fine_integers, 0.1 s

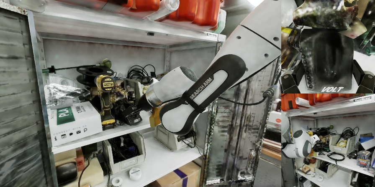R 731 204 38, 75 28 -60, 35 -94 -1, 85. Camera 162 448 275, 86 -45 -22, -46 -89 1
73103,20444,3787,-26337,-4681,-13106,8498

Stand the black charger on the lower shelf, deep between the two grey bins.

71484,19517,5432,-27276,-4214,-12074,4494
